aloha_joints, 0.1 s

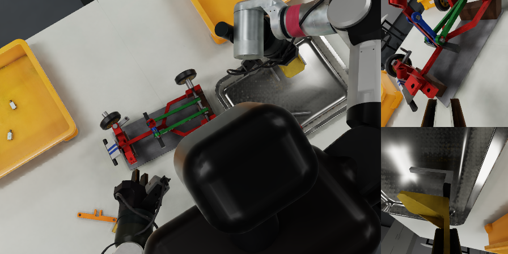R joints -81 -61 94 -84 -68 79 -127, 326 -379 92, -15 -50 -85, 98 0 -18, 5. L joints -8 56 -58 -117 -60 32 39, 234 124 84, 72 -45 -53, -70 -47 -54, 16. Camera 89 63 1285, 15 -9 -98, -53 -85 0
[-0.146, 0.972, -1.014, -2.050, -1.055, 0.562, 0.680, 0.32, -1.412, -1.060, 1.637, -1.460, -1.195, 1.375, -2.222, 0.10]

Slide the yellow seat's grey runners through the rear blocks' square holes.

[-0.146, 0.972, -1.014, -2.050, -1.055, 0.562, 0.680, 0.32, -1.438, -1.099, 1.628, -1.512, -1.208, 1.404, -2.217, 0.00]
